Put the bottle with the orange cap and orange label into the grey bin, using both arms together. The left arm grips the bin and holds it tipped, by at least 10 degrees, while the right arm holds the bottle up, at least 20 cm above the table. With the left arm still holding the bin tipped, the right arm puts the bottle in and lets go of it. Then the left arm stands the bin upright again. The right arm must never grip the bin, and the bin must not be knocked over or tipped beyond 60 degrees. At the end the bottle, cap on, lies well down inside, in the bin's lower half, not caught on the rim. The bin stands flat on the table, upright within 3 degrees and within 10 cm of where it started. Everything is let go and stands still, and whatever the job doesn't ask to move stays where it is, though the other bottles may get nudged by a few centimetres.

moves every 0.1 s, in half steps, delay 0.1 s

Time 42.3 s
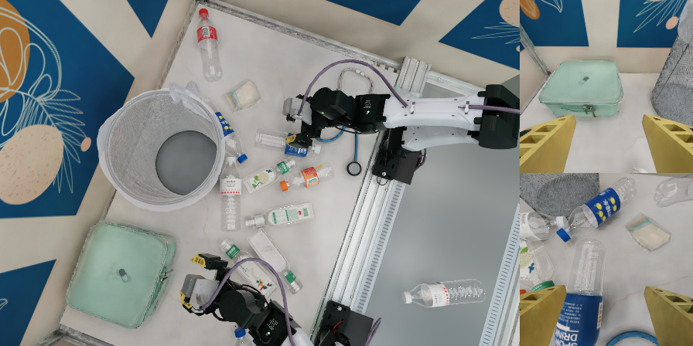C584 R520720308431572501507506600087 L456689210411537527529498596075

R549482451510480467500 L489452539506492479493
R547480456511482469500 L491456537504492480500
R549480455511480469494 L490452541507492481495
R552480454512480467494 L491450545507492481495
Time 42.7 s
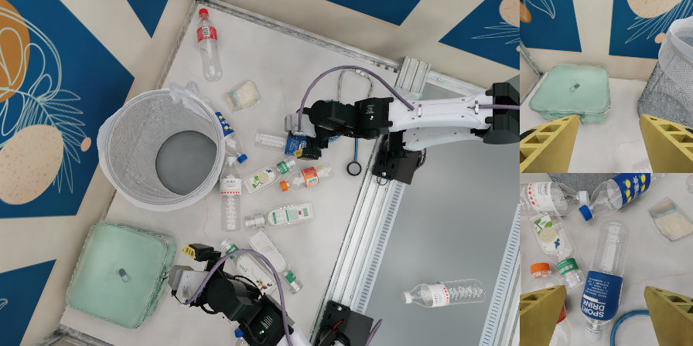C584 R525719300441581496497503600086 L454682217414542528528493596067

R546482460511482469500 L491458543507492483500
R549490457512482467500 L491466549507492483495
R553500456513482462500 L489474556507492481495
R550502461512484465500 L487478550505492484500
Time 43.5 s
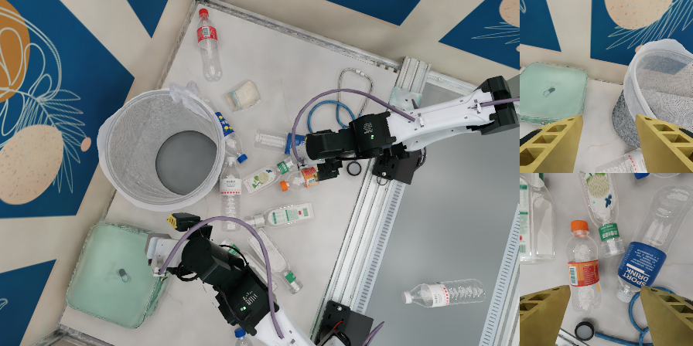C584 R536719283468594491474500597078 L449671237420551532525480595059

R529496486508496480500 L494500527501494491500
R526494490507498483500 L492498521500492494500
R523494486508496485500 L493494523501494496500
R520494491506498486500 L495496523501494496500
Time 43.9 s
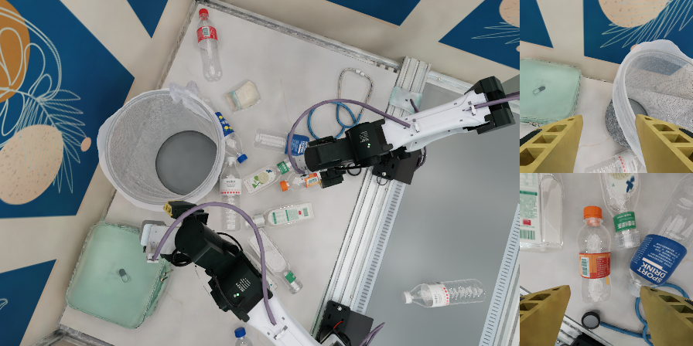C584 R540720279476597491469501595078 L447670243422554532523477595059

R521492493506498487500 L495498518501494496500
R516492497507500489500 L495498512499494498500
R517492494505500490500 L495500512
R516492497505500490500 L496498514499496498500
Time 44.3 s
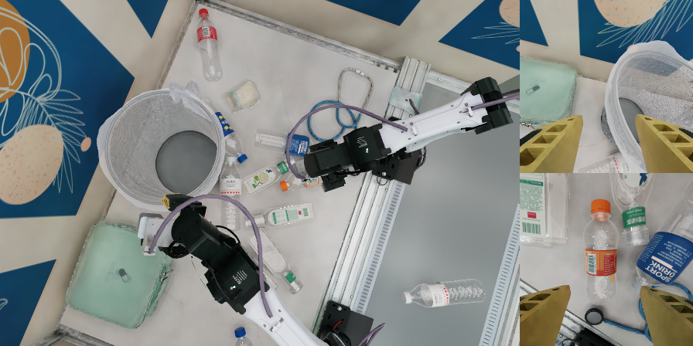C584 R541721277480598492467501594078 L447670245423555532523476595059

R517492494507498489500 L493496517
R514490498505500490500 L495496512
R511488501506500492500 L498500507
R510488505504502494500
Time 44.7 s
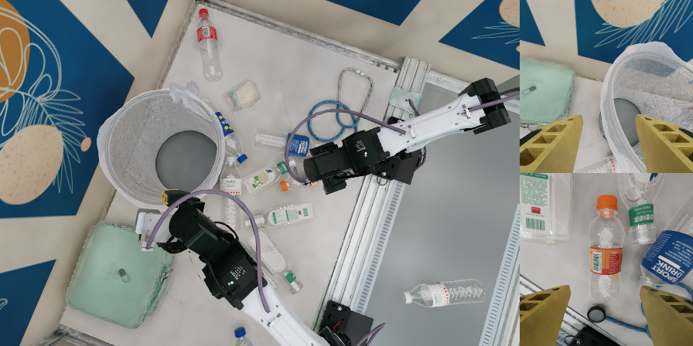C584 R542721276482598492466502594078 L446670247423556532522476594059

R510488505504502494500
R510490505504502494500 L497498503
R510490505504502494500 L497496503
R508492506504502494500
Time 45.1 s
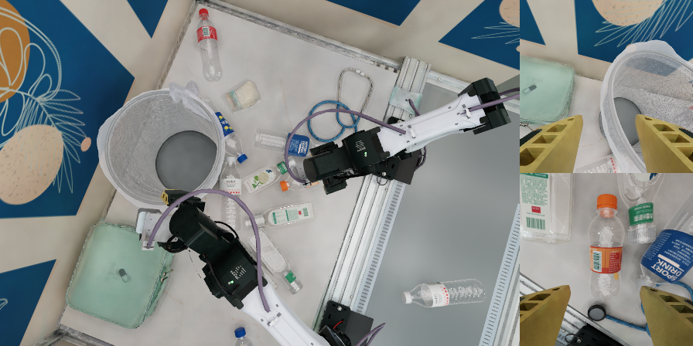C584 R542720276483598492466502594078 L446670248423556532522476595059

R508496504
R506500504
R503500503
hold
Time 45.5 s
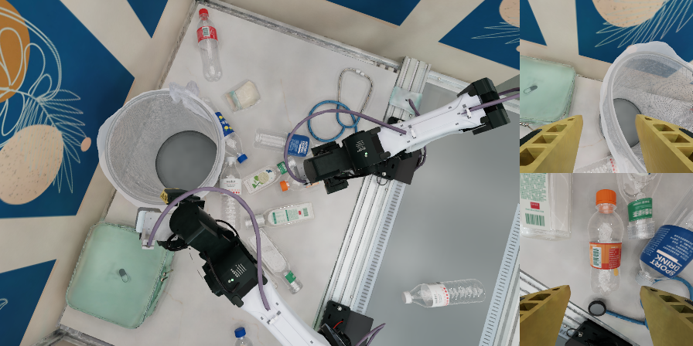C584 R544719276486599494467501594078 L446670248423556531521477595059

hold
hold
hold
R495514497499500503493 L491506505502500499493
R492528494499500503493 L479510507502500499493
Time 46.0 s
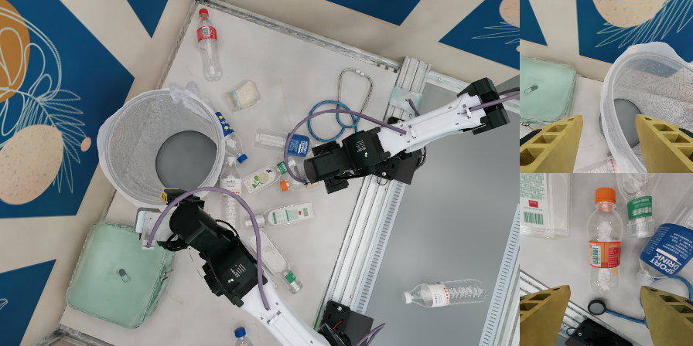C584 R544719277486599494467501594075 L446670248423556531521477595056

R489550493499500503491 L464520512500500500490
R489572491500500500494 L452526515500500500494
R487582492 L450530514500500500489
R482574491 L450526508502500499492
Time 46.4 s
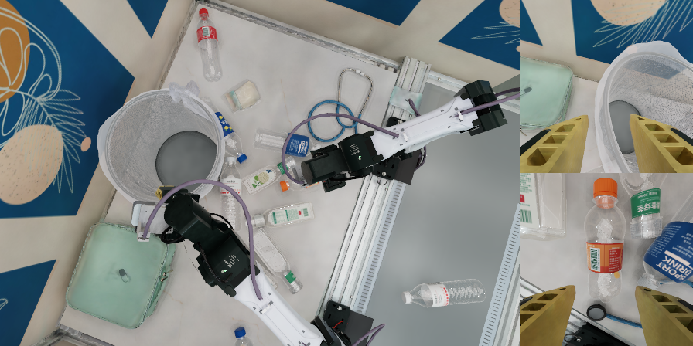C584 R544727276489599496467501594066 L441674251423556530520477595043

R482552491496500508500 L463516503
R482544491497500509500 L470506505503504501494
R485540492497500509500 L475504506503506501494
R489544493498500507500 L475504508503506501500
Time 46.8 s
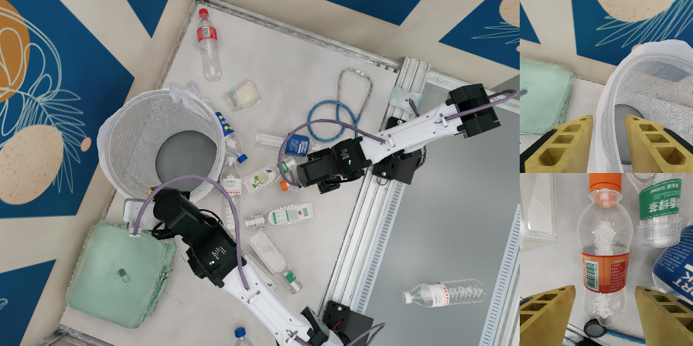C584 R542733275487599495467500594066 L436677252422556529518477595034

R492536496 L478508505
R492532496 L480510502
R495530497 L482508504
R497534497 L480508502
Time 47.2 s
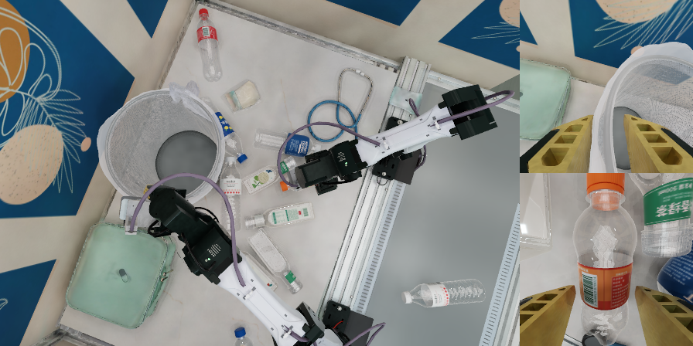C584 R540736275486599495467500594066 L434678253422556529518476595034

R499532498 L480506502
R497530499 L482508502500506500495
R497528499 L484508501500506500495
R500526500 L487506500500506500500
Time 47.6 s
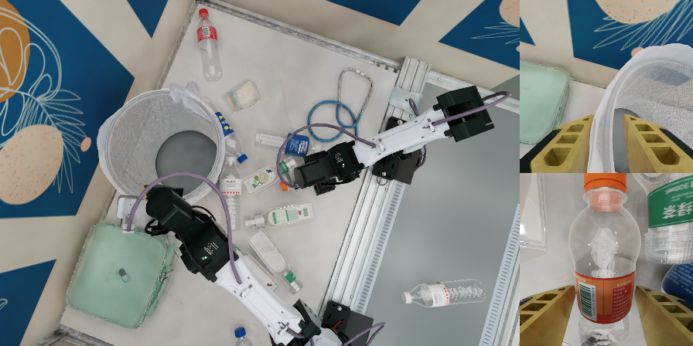C584 R540739275486599495467500594066 L433679254422556529518476595029

R502522499 L489504499
R504518501 L489502499
R504518501 L489502499
R504518501 L489502499
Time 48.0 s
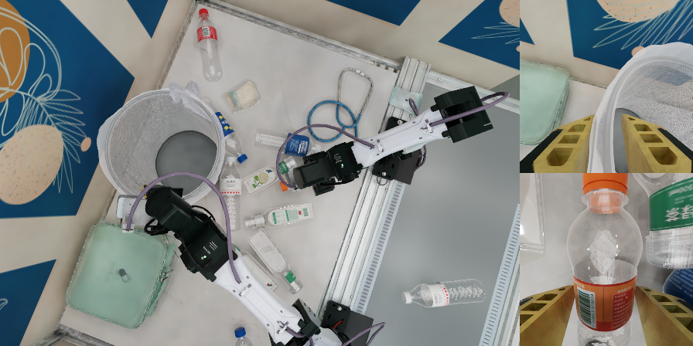C584 R540739275486599495467500594066 L432679254422556529518476595029

R504518501 L489502499
R504512501 L489502499
R499506498 L492500502
L497500505
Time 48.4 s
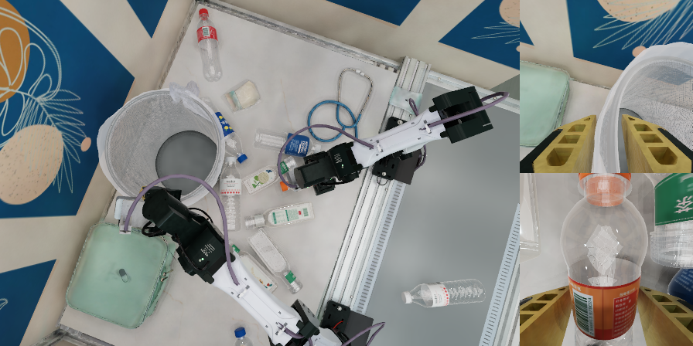C584 R540741275486599495467500594066 L431680253423556530520476595029

L497500505
hold
hold
hold
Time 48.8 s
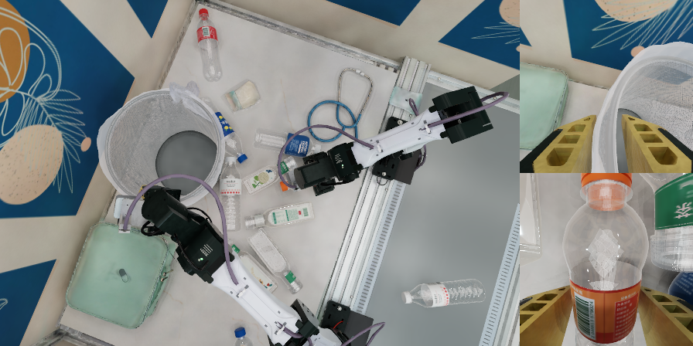C584 R540741275485599494467500594066 L431680254423556531521476595029

hold
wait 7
R503500501499500498478 L502498499500500500471
R503500501499500498478 L502498499500500500471
R503500501499500498488 L504502499497500499486
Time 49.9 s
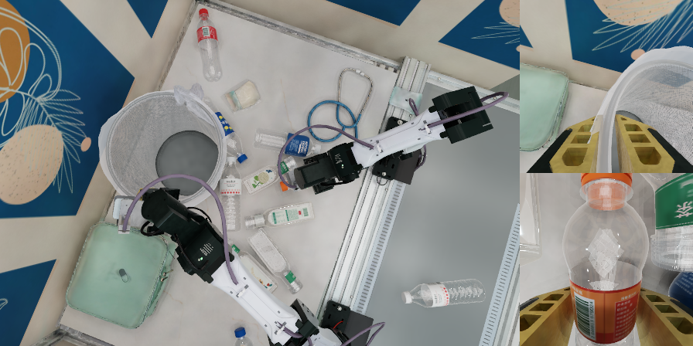C584 R540741275485599494467500594055 L431679254423555532522475594012

R503500501499500498490 L503502497497498499489
R501500502499500498491 L503502497499498498489
R500500500500500500491 L503502497499498498489
R500492500 L503502497
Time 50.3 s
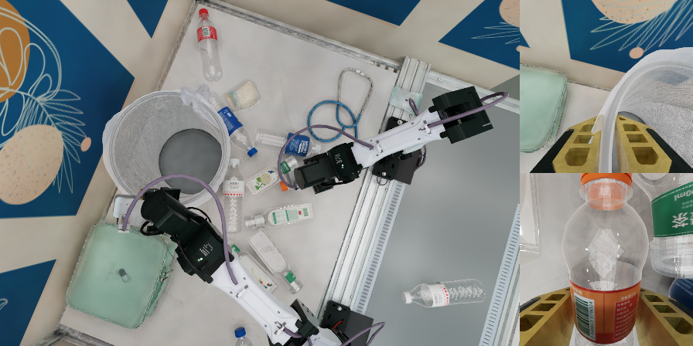C584 R540741275485599494467500594054 L431679254423555532522476595012

R502484499 L503502497
R504466501 L501496497499498503490
R507446502 L501490497500496506490
R507418502 L506484498499496511490
R501392502498500507490 L510476499500494515490
R496404499496500508490 L510476497500494515490
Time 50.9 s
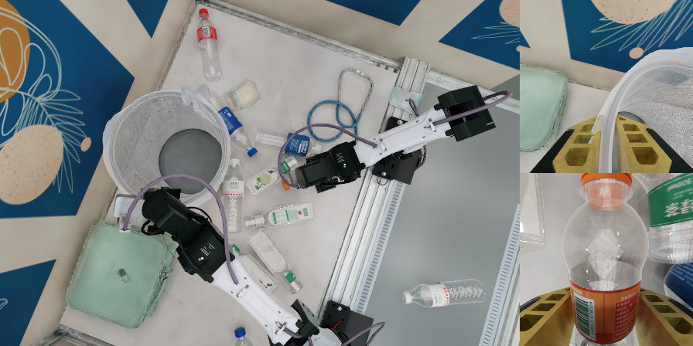C584 R541737275487599495467500594054 L431679254422555531521476595012

R498406507497502509490 L514472498502496518490
R498408513497504509490 L521466500500496521490
R496408514497506511490 L521464501499496523490
R485396518495508518490 L527464504498496526490
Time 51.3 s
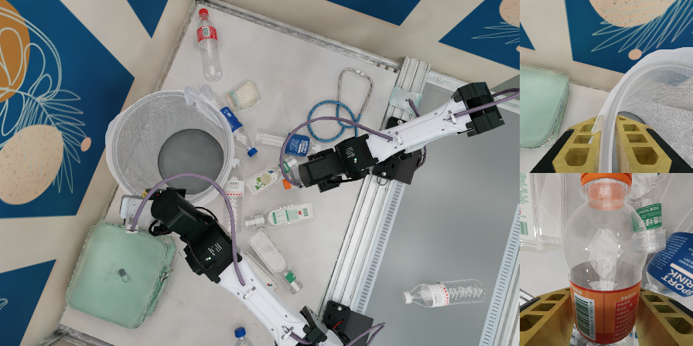C584 R540724275483598494468500595054 L435678254419551530521478595012

R480394523496510520490 L529462505498498526490
R478394528497512522490 L529464505498498526490
R474392529495512525490 L530464507498498526490
R472390532496512527490 L531466505498498526490
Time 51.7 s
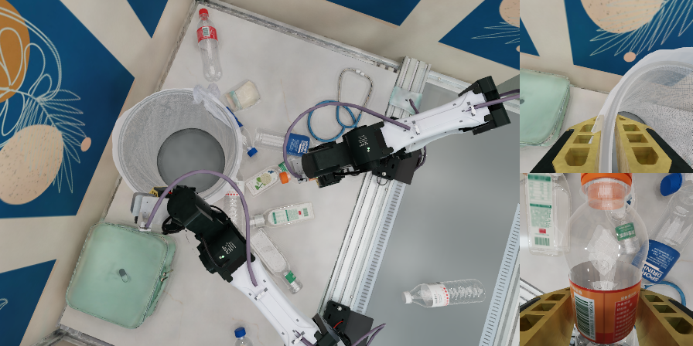C584 R537711278475596492473500596054 L439675255416545530523480595012

R471388534497512528490 L533468504498496526490
R471386533495512531490 L535468504498496526490
R471384533495512531490 L535470504498496526490
R471384533495510531490 L536472501495498525490
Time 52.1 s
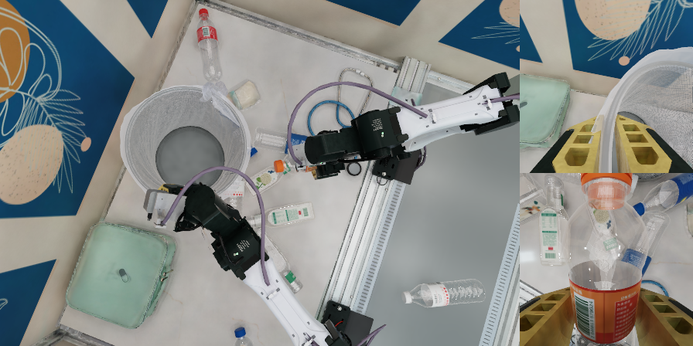C584 R533700282466594492479500598054 L444673256413539529524482595012

R471384533496510533490 L538472500495498525490
R474386531498510532490 L539474498495498525490
R478392528497508530490 L537476497495498523490
R486416521499504523490 L525480494495498518490
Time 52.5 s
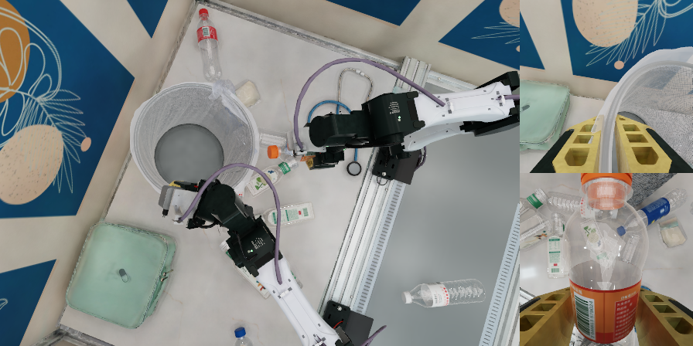C584 R528687286454589493486501599054 L450670258410532529525485596012

R485426519499504521490 L525484494495498516490
R488436516500504519490 L527486493495498516490
R485432518500504519490 L531486492494498514490
R483436514500502519490 L529488493494498514490
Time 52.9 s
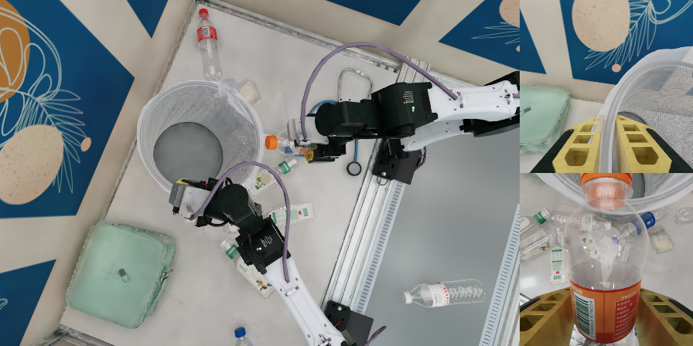C584 R526679289448585494489501599054 L453669259408526529526487596012

R487450513499502515490 L522490491495498510490
R490458509500500515490 L522492491495500510490
R490458509500500513490 L522494491494500508490
R488454508499500515490 L527496491494500508490
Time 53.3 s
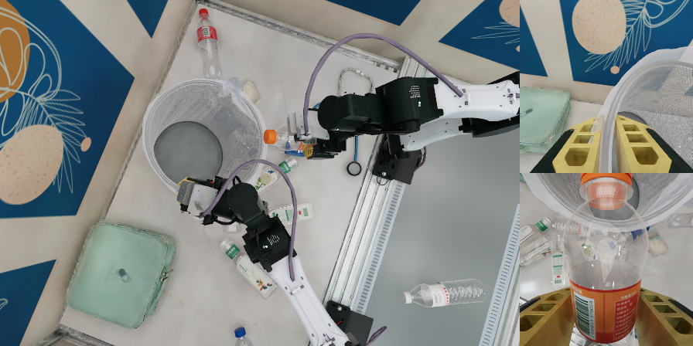C584 R525675290446584494491501600054 L456669259407523528526489596012

R488452508499500515490 L527496491492500509490
R491458505500500515490 L527500491492502507490
R492462502500498513490 L525504494491504505490
R492466502500498513490 L521506493492504502490
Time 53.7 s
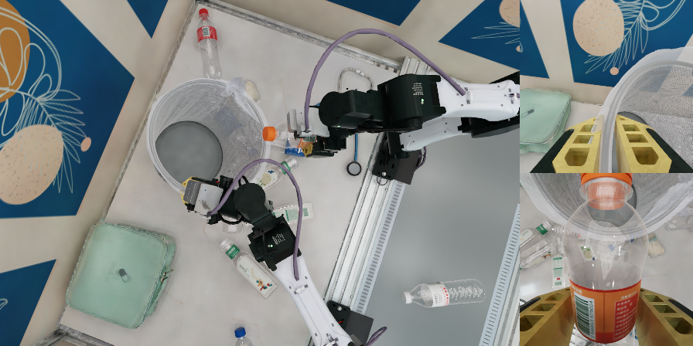C584 R524674291444583495492501600054 L458668260406520528526490596012

R492468502500498513490 L519506494492504502490
R492468502500498513490 L517506493492504501490
R492468502500498513490 L517506493492504501490
R492470501499498511490 L517506493492504501490
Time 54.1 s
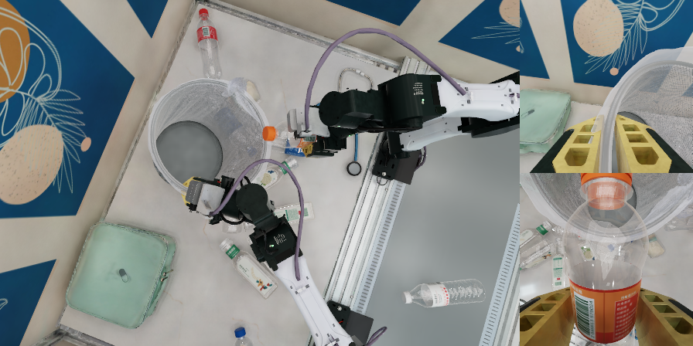C584 R524673291444583495492501600054 L458668260406520528526490596012

R494476500499498509490 L517506493492504501490
R496486499500498506490 L513506496492504501490
R497494499 L512504498491504499490
R497496499 L510504499491504499490
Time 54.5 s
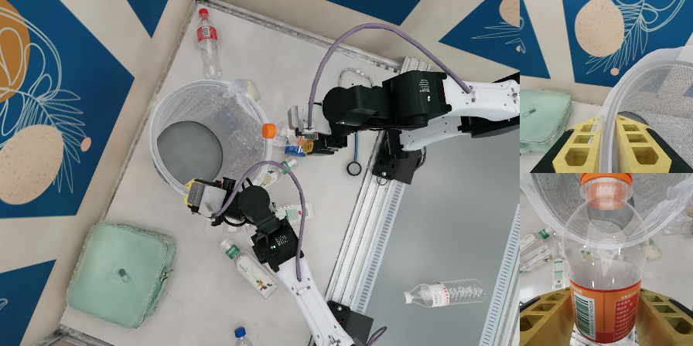C584 R523670291441581495492500600054 L459668259406519527526491596012

R497496499 L508504499493504498490
R497496499 L506504500495504497490
R497496499 L503504501
R497496499 L501504502
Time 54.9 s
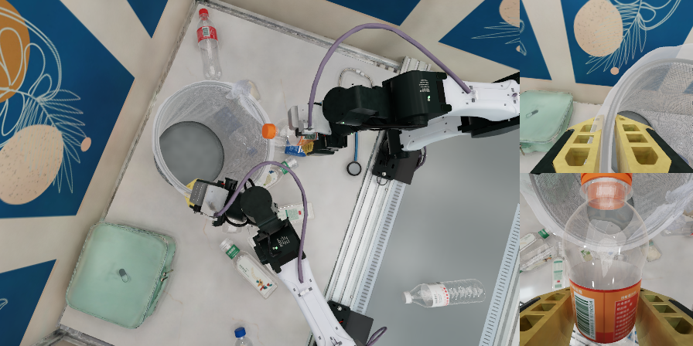C584 R523670291441581495492500600054 L460668258406519528527493596012

R497496499 L500504500
L501504502
L501504502
L499504503
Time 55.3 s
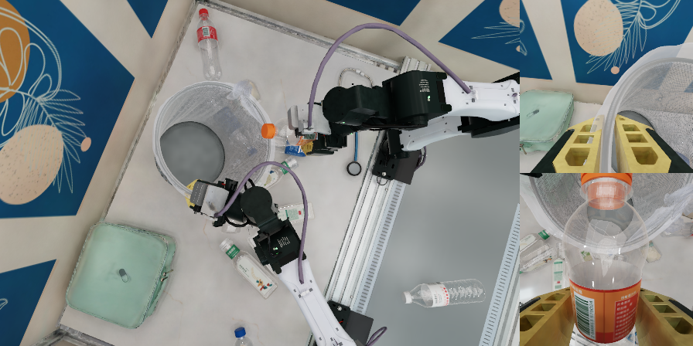C584 R523670291441580495492500600054 L460668258406520528527493596012

L499504503
L499504503
hold
L499504503
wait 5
R491502499
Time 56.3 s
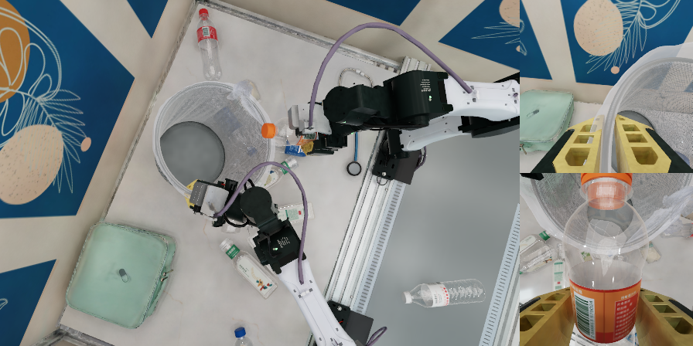C584 R523669291440580495492500600054 L460668258406520528527493596012

R480500498
R455498496
R429496494
R406498490499500503490
R400500490
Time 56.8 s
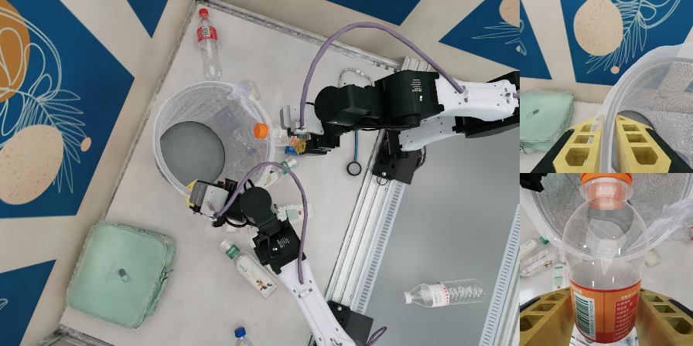C584 R515669290440580495492500600054 L460668258406520528527493596012

R406498490
R403496491
R403502491
R407510492
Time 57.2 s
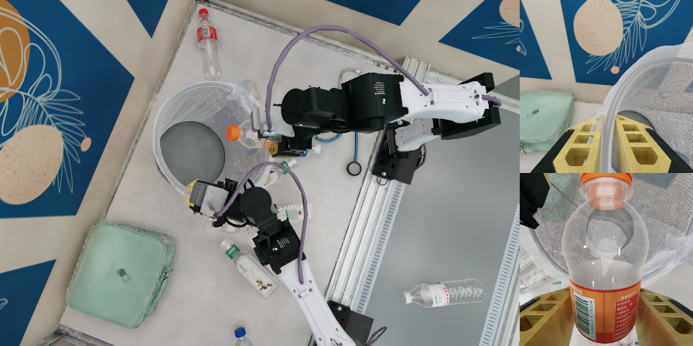C584 R501668289438579495492500600054 L460668258406520528527493596012

R410528493
R414542494
R423544495501500496490
R428556498500500494490
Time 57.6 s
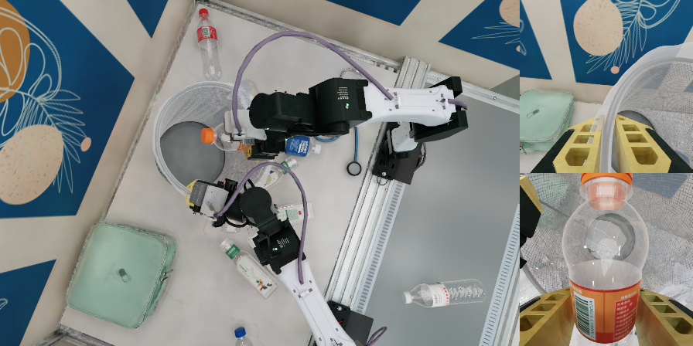C584 R489672288439579495491500600054 L460668258406520528527493596012

R433566501499500492490
R438572503501502491490
R438580503501502489490
R438584503501502489490
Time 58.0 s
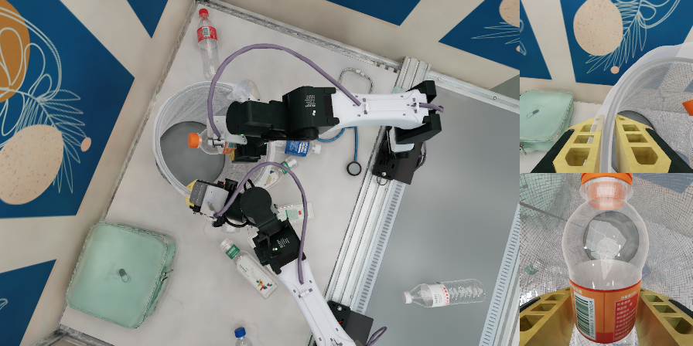C584 R481682287443582495492500600054 L460668258406520528527493596012

R440588504501502491490
R456564506500502494490
R456568506500502494490
R456580506501502489490
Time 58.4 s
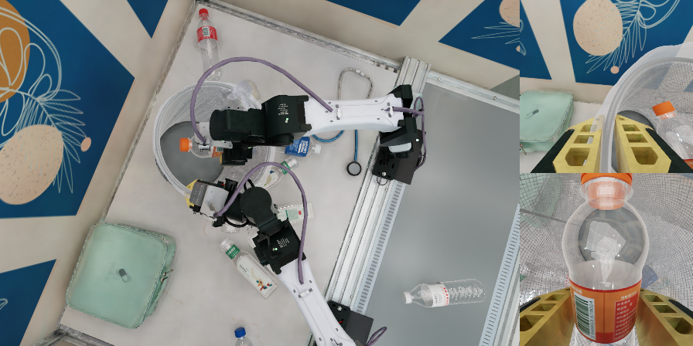C584 R475690288445584495492500600054 L460668258406520528527493596012

R447600506501502485490
R458584505500502487490
R460580507501502489490
R460574507501502491490
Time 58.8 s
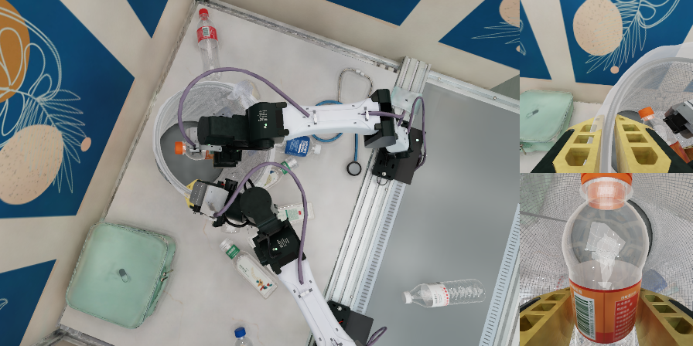C584 R469702288451587496493500600054 L460668258406520528527493596012

R454580506501502491490
R452600507501502489490
R456606508500502487490
R463590508501502489490
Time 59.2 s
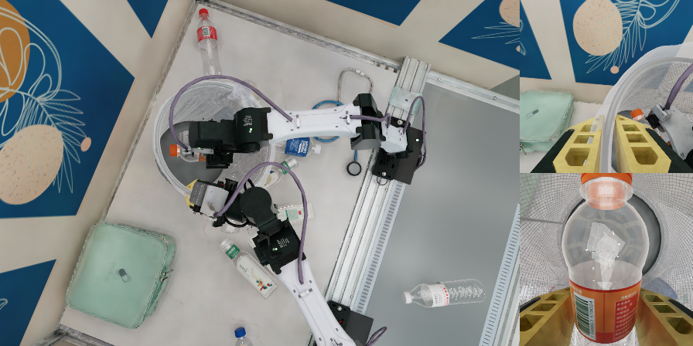C584 R463713288453588497493500600054 L460668258406520528527493596012

R466576507500502494490
R472564505
R477560505
R479558507
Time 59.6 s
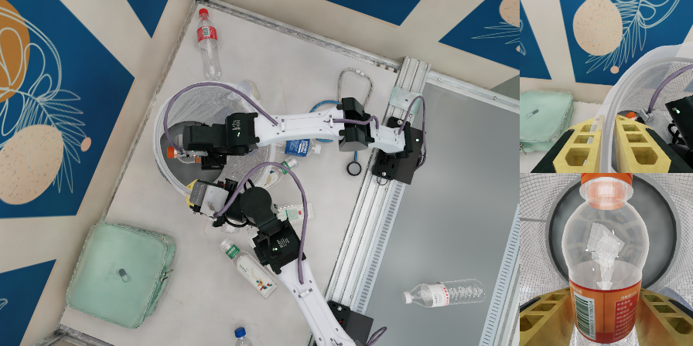C584 R459719288453588497493500600054 L460668258406520528527493596012

R483560507500502494490
R488560508499502492490
R487556506499500492490
R487552506500500494490
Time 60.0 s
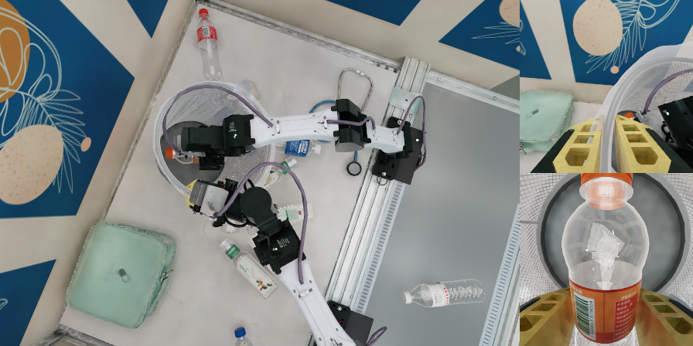C584 R457723288454589497494500600054 L460668258406520528527493596012

R489546506
R491546505500500494490
R491550505500500494490
R494550506499500492490
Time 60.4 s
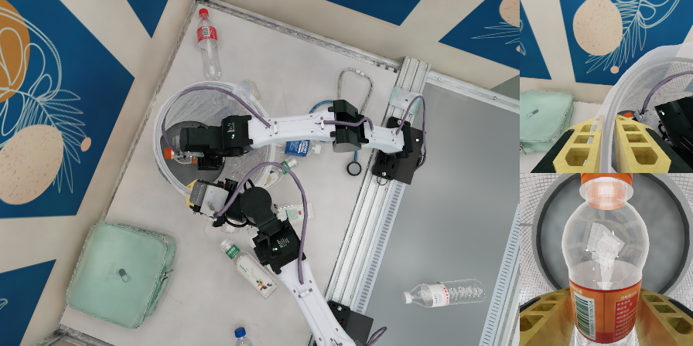C584 R456725288453588497494500600054 L460668258406520528527493596012

R496546506499500492490
R497540505500500494521
R497534505500500494521
R499534504500500494515
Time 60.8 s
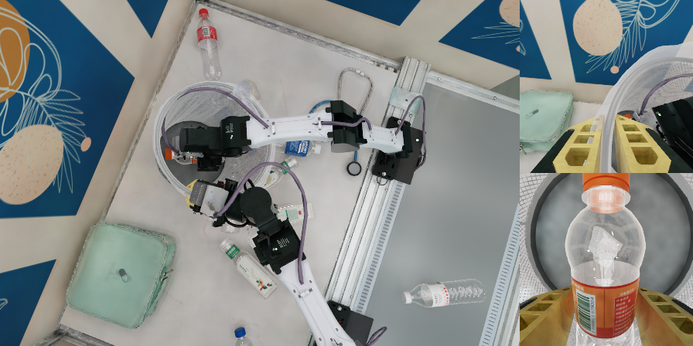C584 R456726288453588497494501600066 L460668258406520528527493596012

R501536504501500491500
R501534504501500491500
R503526503502500493500
R509516503
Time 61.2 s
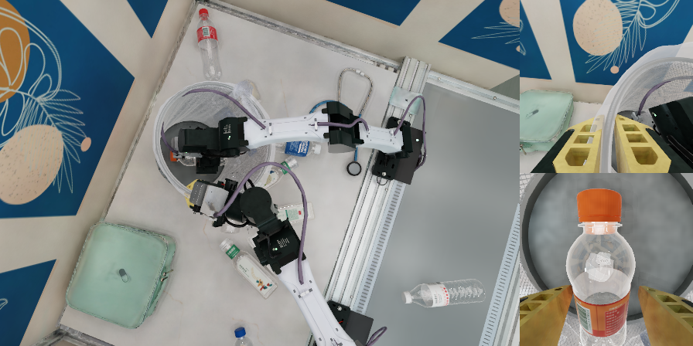C584 R454730289455589497494500600073 L460668258406520528527493596012

R509504503
R509502501
R509502501
R509502501
R509502501
R507500502
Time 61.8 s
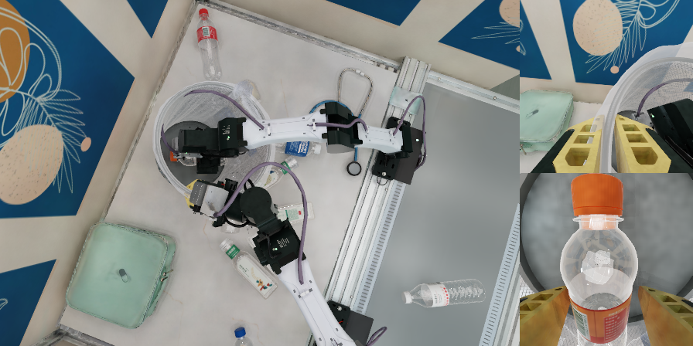C584 R455731289455589497494500600073 L460668258406520528527493596012

R507500502
R504500501
hold
hold
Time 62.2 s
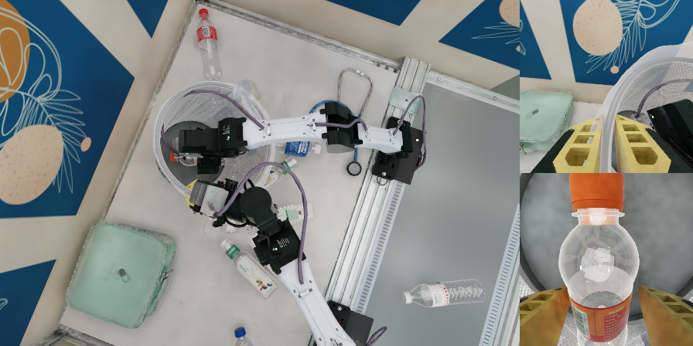C584 R455731289456590497494500600073 L460668258406520528527493596012

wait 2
R500496500
R500494500
R500494500
R500494500
R498492501
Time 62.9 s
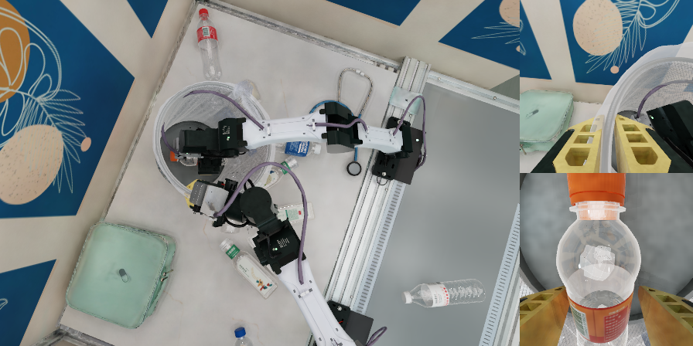C584 R456732289457590497494500600073 L460668258406520528527493596012

R498492501
R498492501
R497492499
R498492501
R497492499
R497492499
R497492499
R502482499
R506472500
R519444500
R531422498
R527436498
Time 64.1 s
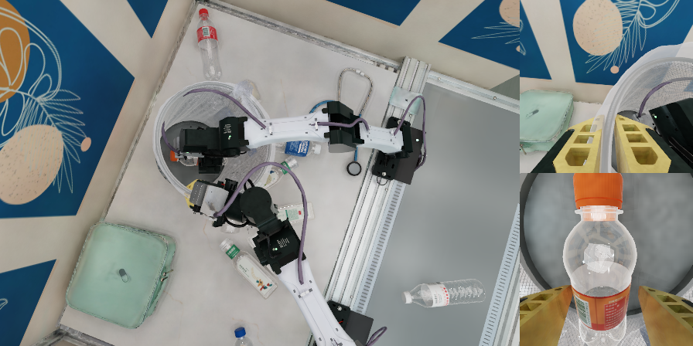C584 R457726289456590497494500600073 L460668258406520528527493596012

R533438498499500503500
R539446496
R545448496499498498500
R547434495499498503500
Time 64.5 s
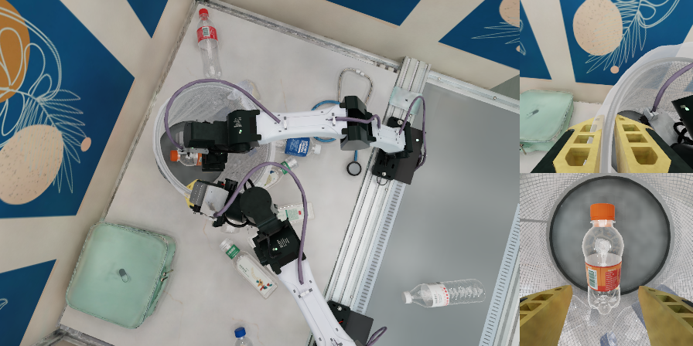C584 R462714289454588497494500600073 L460668258406520528527493596012

R551430494499498504500
R550428492500498506500
R550428492499498509500
R550434492499498509500
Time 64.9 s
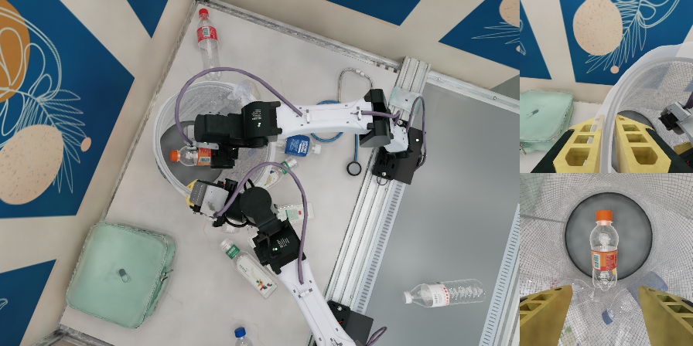C584 R469702290450586496494500600073 L460668258406520528527493596012

R551436494499498509500
R531460492
R531460492499498504500 L499504498499498498490
R535460491499498504500 L497508497499498496490
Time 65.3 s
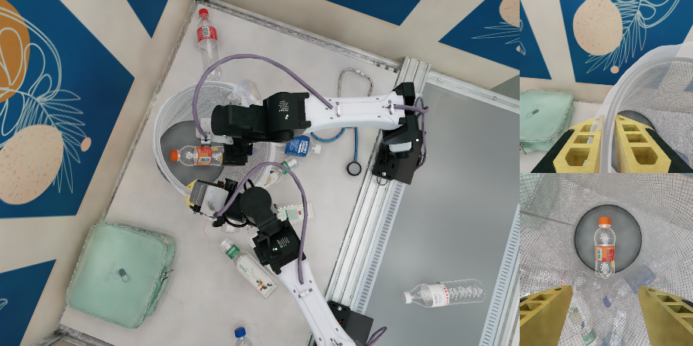C584 R476690290444583496494500600073 L460669258406520528527493596012

R545450490499498504500 L497512497498498494490
R536460488 L496510495496498495490
R538452488498496507500 L493514492495496491490
R543454488500496506500 L488516489494494489490
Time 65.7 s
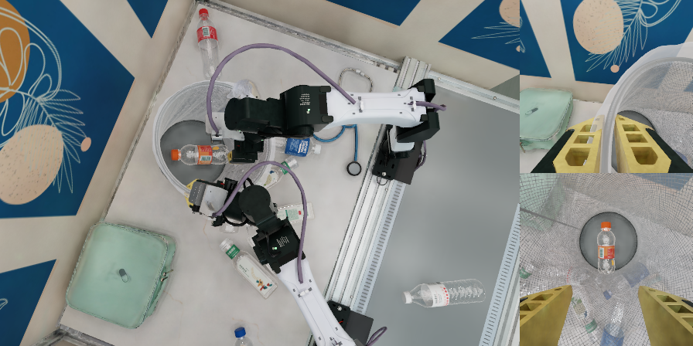C584 R482680290440580496494500600073 L460669259406522528526492596012

R549452489499496504500 L485520486493494485490
R555442489498496507500 L479522481493492483490
R560440489498496507500 L476524478492490482490
R562444491498496507500 L476526478489490480490
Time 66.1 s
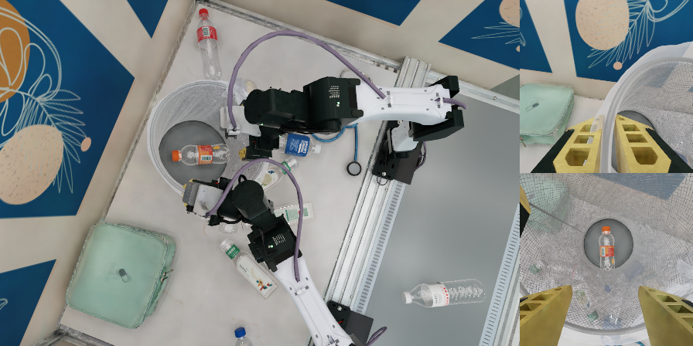C584 R489671291436577495493500600073 L458670258407527525523490597012

R562450491499498504500 L476526476489490480490
R563456492499498504500 L477526474489490480490
R563458492 L476526472491490480490
R542476493 L484522476491494484490
